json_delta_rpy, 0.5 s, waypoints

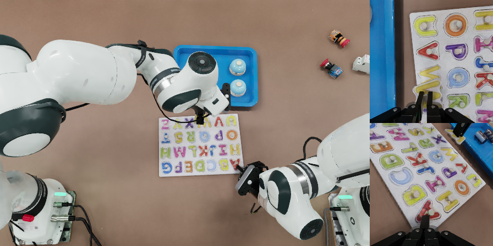R 107 -140 22, 59 35 -73, 77 -53 37, 0. L 290 1 66, 0 -1 -100, -100 2 0, 9. Camera -110 23 1043, 35 3 -93, 1 -100 -3

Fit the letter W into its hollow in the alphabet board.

{"right": {"position": {"x": -4.7, "y": -4.0, "z": -11.9}, "rotation": {"roll": -0.1, "pitch": 0.6, "yaw": 0.0}}, "left": {"position": {"x": -4.9, "y": -9.7, "z": -28.7}, "rotation": {"roll": 0.7, "pitch": -0.3, "yaw": -2.0}, "grip": 0.00}}
